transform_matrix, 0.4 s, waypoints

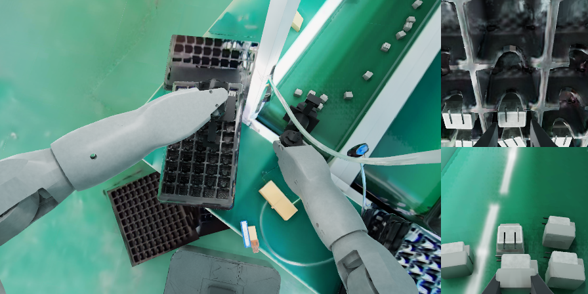R 803 -153 -11, 85 -30 -44, -33 -94 0, 17. L 668 136 129, 18 2 -98, -9 100 0, 23. Camera 404 68 918, 20 5 -98, 19 -98 -1
right matrix: 0.413 -0.330 0.849 0.803 -0.142 -0.944 -0.297 -0.153 0.900 0.002 -0.437 -0.011; gripper: 0.017
left matrix: -0.979 -0.090 0.180 0.668 -0.088 0.996 0.018 0.136 -0.181 0.001 -0.983 0.129; gripper: 0.023

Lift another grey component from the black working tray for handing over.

right matrix: 0.440 -0.330 0.836 0.802 -0.152 -0.944 -0.292 -0.150 0.885 0.001 -0.465 -0.022; gripper: 0.010
left matrix: -0.981 -0.080 0.178 0.666 -0.079 0.997 0.009 0.134 -0.178 -0.005 -0.984 0.114; gripper: 0.018
